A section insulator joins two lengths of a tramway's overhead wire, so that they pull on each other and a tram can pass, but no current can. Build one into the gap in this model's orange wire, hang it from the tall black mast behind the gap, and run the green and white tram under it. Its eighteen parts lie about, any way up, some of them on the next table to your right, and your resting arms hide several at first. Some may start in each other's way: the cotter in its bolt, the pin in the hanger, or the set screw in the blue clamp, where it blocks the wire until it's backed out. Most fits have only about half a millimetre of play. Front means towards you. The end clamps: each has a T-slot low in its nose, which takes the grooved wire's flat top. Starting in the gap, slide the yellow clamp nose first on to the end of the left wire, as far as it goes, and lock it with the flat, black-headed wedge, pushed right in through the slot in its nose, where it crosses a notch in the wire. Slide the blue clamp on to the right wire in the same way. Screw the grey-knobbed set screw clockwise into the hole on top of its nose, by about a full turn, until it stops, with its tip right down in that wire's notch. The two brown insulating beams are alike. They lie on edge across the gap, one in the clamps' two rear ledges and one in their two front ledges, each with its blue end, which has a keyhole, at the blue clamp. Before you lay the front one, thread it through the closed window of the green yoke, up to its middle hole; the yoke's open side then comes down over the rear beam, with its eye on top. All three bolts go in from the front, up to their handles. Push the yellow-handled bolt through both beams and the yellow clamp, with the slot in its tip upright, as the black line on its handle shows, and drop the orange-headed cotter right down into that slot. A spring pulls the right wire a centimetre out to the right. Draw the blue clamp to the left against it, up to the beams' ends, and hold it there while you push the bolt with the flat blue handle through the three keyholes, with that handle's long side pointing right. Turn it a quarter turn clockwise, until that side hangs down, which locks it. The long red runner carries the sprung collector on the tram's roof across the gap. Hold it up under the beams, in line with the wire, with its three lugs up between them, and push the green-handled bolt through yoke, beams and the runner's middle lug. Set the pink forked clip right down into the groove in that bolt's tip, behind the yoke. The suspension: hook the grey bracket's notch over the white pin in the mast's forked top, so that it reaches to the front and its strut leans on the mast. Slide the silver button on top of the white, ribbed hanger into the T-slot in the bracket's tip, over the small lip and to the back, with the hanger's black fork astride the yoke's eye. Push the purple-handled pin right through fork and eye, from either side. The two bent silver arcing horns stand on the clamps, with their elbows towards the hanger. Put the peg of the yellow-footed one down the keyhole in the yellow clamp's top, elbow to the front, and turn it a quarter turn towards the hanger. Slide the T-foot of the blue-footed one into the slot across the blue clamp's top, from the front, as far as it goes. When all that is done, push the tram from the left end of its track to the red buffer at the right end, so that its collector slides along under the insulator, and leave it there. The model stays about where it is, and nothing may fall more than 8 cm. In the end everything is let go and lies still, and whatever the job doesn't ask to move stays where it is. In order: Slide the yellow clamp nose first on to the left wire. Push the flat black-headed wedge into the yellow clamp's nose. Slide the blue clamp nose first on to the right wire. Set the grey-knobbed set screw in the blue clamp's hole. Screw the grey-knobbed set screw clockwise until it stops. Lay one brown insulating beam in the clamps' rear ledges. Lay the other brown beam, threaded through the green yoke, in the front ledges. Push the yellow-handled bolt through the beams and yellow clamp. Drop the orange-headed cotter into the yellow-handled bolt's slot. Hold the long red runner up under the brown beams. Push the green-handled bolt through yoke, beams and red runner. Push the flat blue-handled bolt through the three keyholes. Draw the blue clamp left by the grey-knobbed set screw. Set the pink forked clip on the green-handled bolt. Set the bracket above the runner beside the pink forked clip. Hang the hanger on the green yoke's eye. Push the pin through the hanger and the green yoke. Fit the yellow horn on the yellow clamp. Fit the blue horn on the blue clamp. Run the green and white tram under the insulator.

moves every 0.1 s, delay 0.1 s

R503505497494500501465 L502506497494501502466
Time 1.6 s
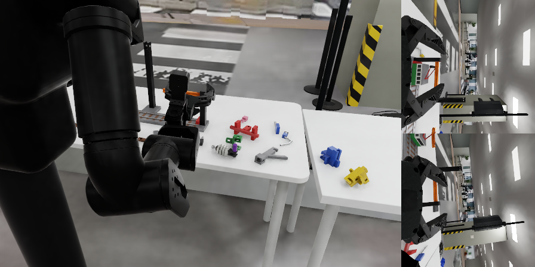C531 R497577476519480596598511483085e476570330 L382576505522487597598504479084e323571369

R507510493488500502465 L505511494489502503466
R512513486481501503469e529477475 L507515490483502505469
R515518483475501503479e535472474 L509520487477503507479e484493501
R514519480471500503493 L511518485475504507492e488497510
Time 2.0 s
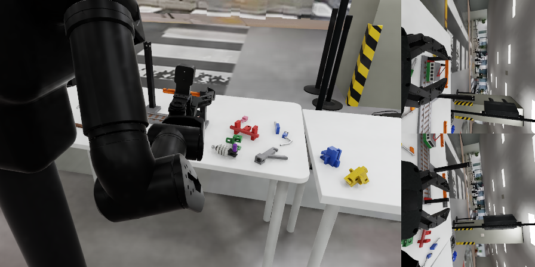C531 R502585472520509598597511479051e484564325 L384585502525515596596505474052e321570369

R517520478469501504500 L512516485476504507500
R519518478469500504500 L512515487476504508500
R521517480470500503500 L511516489476504508500
R524514483471501502500 L510514491476504507500
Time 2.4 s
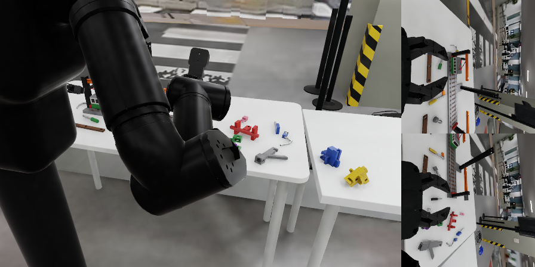C531 R508598461517556581596508474050e498559328 L390597493527554580594504466051e326573379

R524514485472501502500 L509514493476503507500
R524511489476501502500 L507513495479502507500e526504566
R521510492480501502500e538485542 L503516497480502507500
R515509495486501501500e536476524 L501518495481502507500e490490554
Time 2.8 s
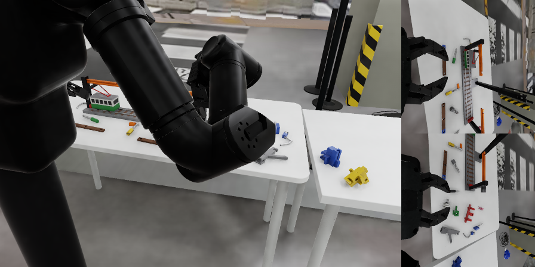C531 R514604454514583555596502471050e509559345 L393602491522574564594503465051e338578397

R511510494489501501500 L507517488479506505500e476485558
R503507497494500501500 L496513497484504506500e476486549
R503502500 L492509500490501505500e485490530
L495505504498500503500
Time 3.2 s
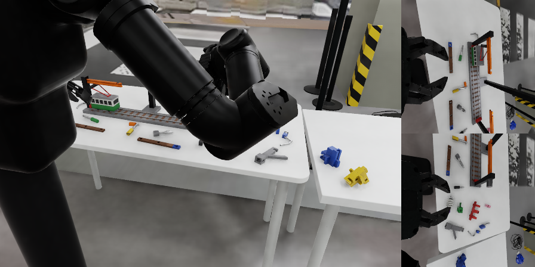C531 R517606453514587546596500471050e517554350 L394606488521585549592500460051e335575408

L501502499
hold
hold
hold
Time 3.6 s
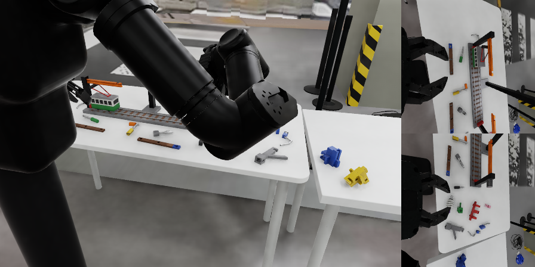C531 R517606453514587546596500471050e518553350 L394606488521585549591500460051e334575410

R508501497498495497488
R517502493495491495487
R530503489491485492490e530460504
R539504486489480489495e536447505
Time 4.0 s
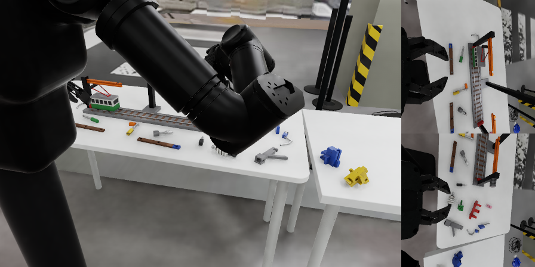C531 R523607450514590542598492484039e523545352 L394606488521585549591500459051e334575410

R548506480486476486500
R548509476484474486500
R550508476484472484500e523428507
R549510474483471484500e513449504
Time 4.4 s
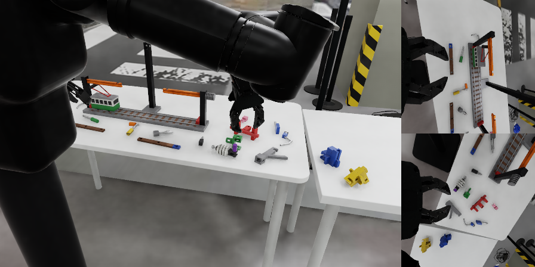C531 R546609443521593531593471524038e534524353 L394606488521585549591500459051e334575410

R547513472482472486500
R545513474483474487500
R530509481488482491500
R535509478487480490500
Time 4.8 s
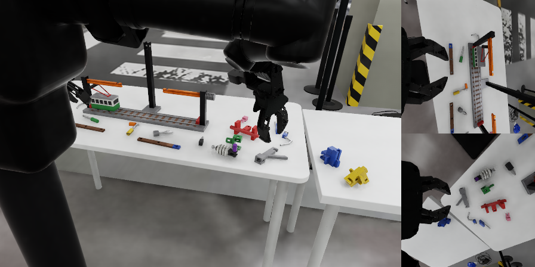C531 R563612436530593521572464559038e536514352 L394606488521585549591500459051e334575410

R546509477485475487500
R552513470483474485500
R552512471483474485500
R553511471483475486500
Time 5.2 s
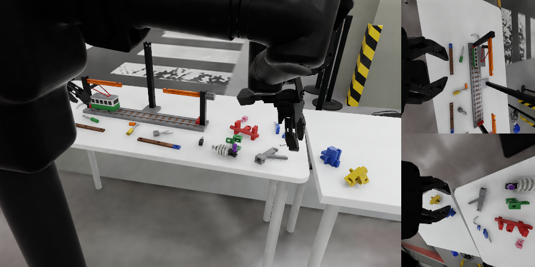C531 R583615428543589516534468589038e535514347 L394606488521585549591500459051e334575410

R554510472484475486500
R553509474485476486500
R550508475485477487500
R541506480487481489500
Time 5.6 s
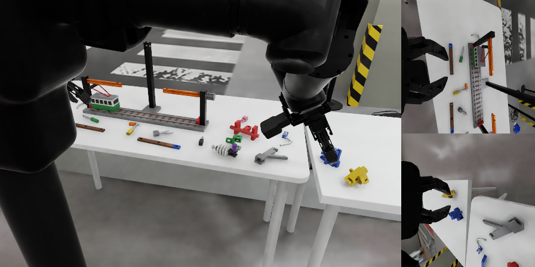C531 R604618419555582516492486599038e535513347 L394606488521585549591500459051e334575410

R535504482490484491500
R524504487493488493500
R518504488494493495500
R507503494497497498500
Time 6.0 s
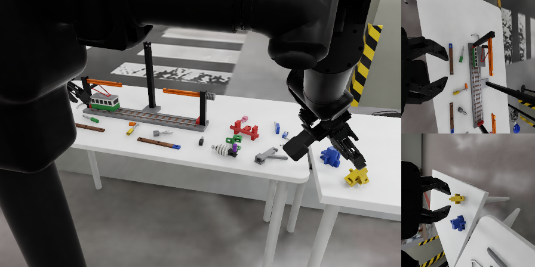C531 R615619415561577518473499596038e536513349 L394606488521585549591500459051e334575410

R502501497
R500501498
R500501498
R500502498
R500502498
hold
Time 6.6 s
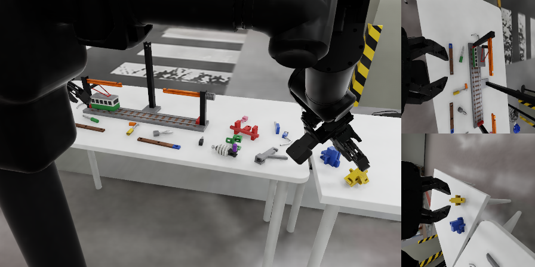C531 R615619414561577517473500596038e536513350 L394606488521585549591500459051e334575410

hold
hold
R505506502500498500500
R510513505500497501500
R513515503
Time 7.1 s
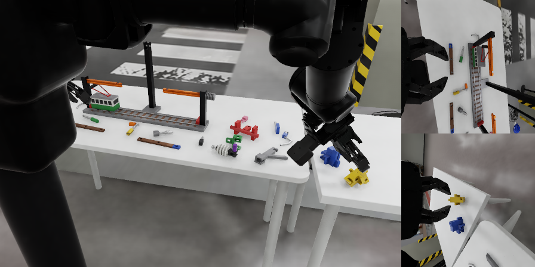C531 R617622416560578520471498596038e537513354 L394606488521585549591500459051e334575410

R514515501498499499500
R512514499
R510512498
R506506497499500499462
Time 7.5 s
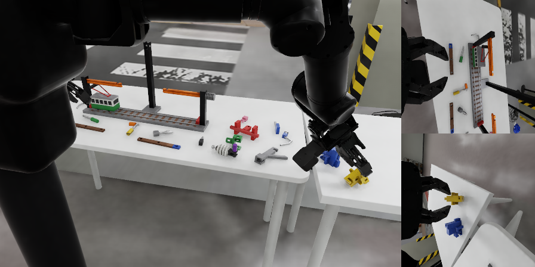C531 R621627417560578519470499595038e538513364 L394606488521585549591500459051e334575410

R502502497499499499462
R500501498500500500471
R500501498500500501479
R500501498500500501479
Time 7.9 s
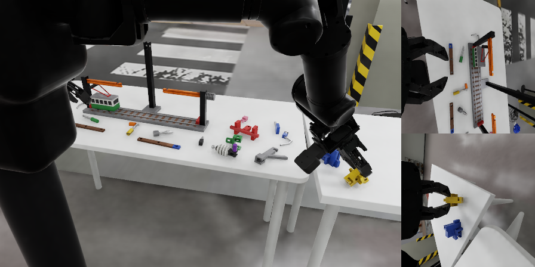C531 R622627417560577520469500595022e538513366 L394606488521585549591500459051e334575410

R499501499499500500479
R499493499
R499486499
R502478502
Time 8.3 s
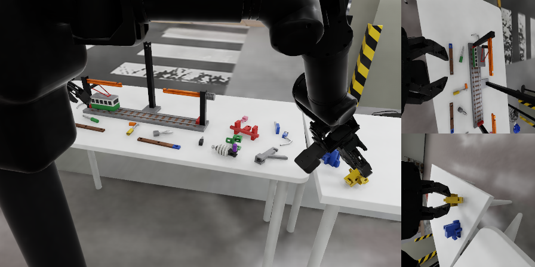C531 R622626415560578518469502595022e538513363 L394606488521585549591500459051e334575410

R501474506
R501477507
R501482506
R501489505
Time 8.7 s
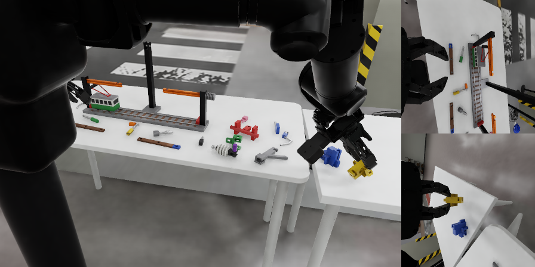C531 R622618416560578518469501595022e537512356 L394606488521585549591500459051e334575410

R501495503
R501497503
R502498502
R502498501
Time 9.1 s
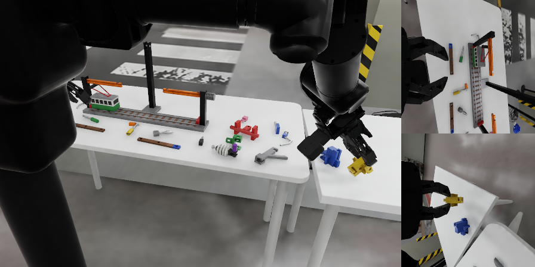C531 R622617416560578519469501595022e537512354 L394606488521585549591500459051e334575410

R502498501
R501498501
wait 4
R491499504502501504490 L509497499503503499494
R482498508504501508490 L519494497506506498494
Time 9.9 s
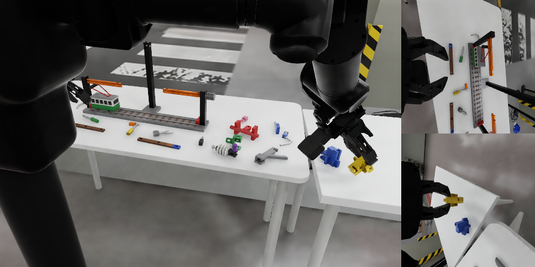C531 R621617417559579519470499595022e537512353 L395606488522584550591501458050e334575409

R469496515507502513490 L534488493510511495495e491500493
R460494519508502516490 L543484492514514494500e475495496
R451492525510502519490 L553481488518518494500
R447491526511503522490 L563480483519521494500
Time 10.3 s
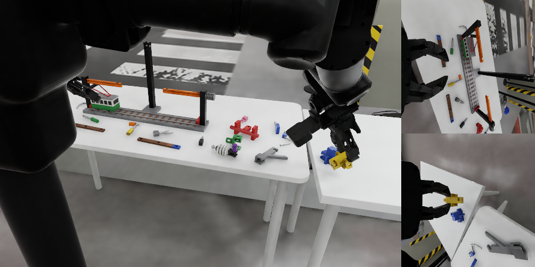C531 R605615423540588526475483595022e536513348 L411600487538570560582505443045e329573408

R445490526511503522490 L566480479519522493500
R446490525511503522490 L566480481520522493500e481486520
R445492525511502522490 L561484481518521494500
R446492524510502522490 L557486482517519495500
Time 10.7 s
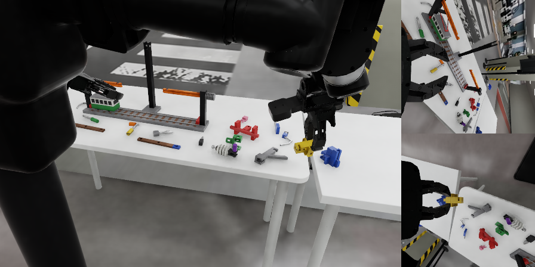C531 R581612433511591540489461592022e534515344 L437591481562547563563517424045e321569413

R445493523510503522490 L545490487514515496500
R445494522510503522490 L537493489511513497500
R444495522510502523490 L525496494508509498500
R444495522510502523490 L518497496505506498500
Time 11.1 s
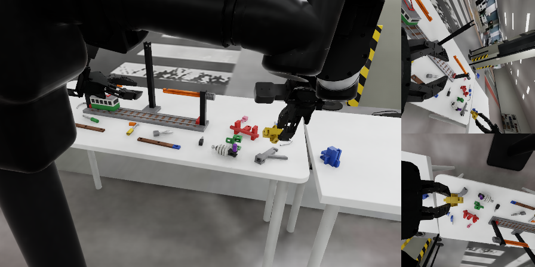C531 R558608444483583554509447584022e534516344 L453587477576532557550528418045e322567419

R445495521509503522490e500505504 L509499498503503499500
R444495520509502522490e501504507 L503500499
R442494522510502523490
R443495520509502522490
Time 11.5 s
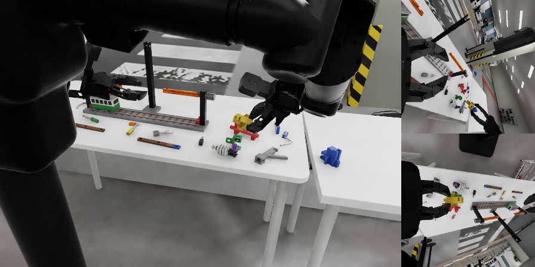C531 R535604454461563567531441574022e535515351 L455586477577530556548529418045e323567420

R444498517508502522490
R444499516507502522490
R443506511505501522490
R441507510506501523490
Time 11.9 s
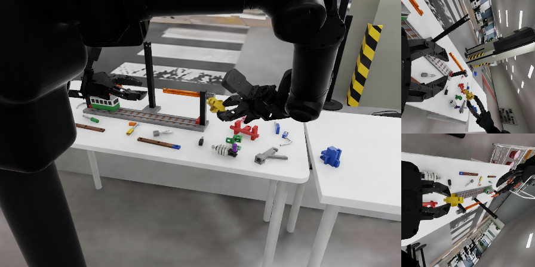C531 R513599464448537577553444563022e537512373 L455586477577530556548530417045e323567421

R443502515508502523490
R443500518508502523490
R444499518508502523490
R445497520509503523490
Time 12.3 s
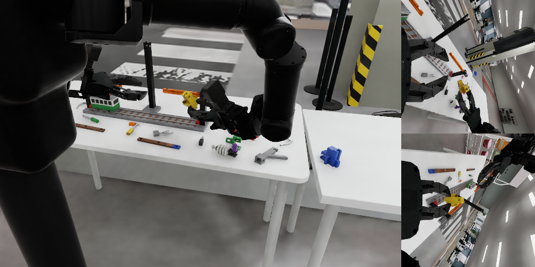C531 R490597473443507582572457554022e529527389 L455586477577530556548530418045e323567421

R447497519509502522490
R449497518509502521490
R458498515507503517490
R465498512506502514490
